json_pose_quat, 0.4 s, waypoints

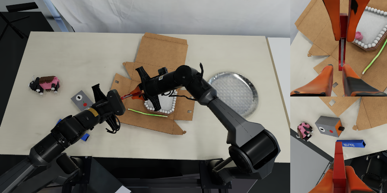R 260 44 241, 0 74 -67, -78 -42 -46, 12. L 231 104 250, 63 -42 -66, -78 -41 -48, 13. Camera -5 -2 885, 37 1 -93, 2 -100 0
{"right": {"position": [0.260, 0.044, 0.241], "rotation": [0.366, -0.823, 0.397, 0.175], "gripper": 0.012}, "left": {"position": [0.231, 0.104, 0.250], "rotation": [0.020, -0.731, 0.542, -0.414], "gripper": 0.013}}

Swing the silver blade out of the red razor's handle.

{"right": {"gripper": 0.000}, "left": {"position": [0.255, 0.073, 0.217], "rotation": [0.012, -0.730, 0.536, -0.424], "gripper": 0.012}}
